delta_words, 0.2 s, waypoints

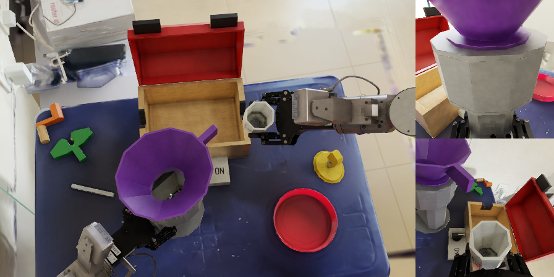R 85 751 326, -83 52 18, 3 -28 96, 46. L -78 859 196, 72 16 67, 68 -1 -73, 54. Camera 988, 0 93 36, 100 0 0

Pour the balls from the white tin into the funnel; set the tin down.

R left 17 up 36 near 2 tipaway 4 ccw 6 tipright 1 close 16 L right 0 close 16
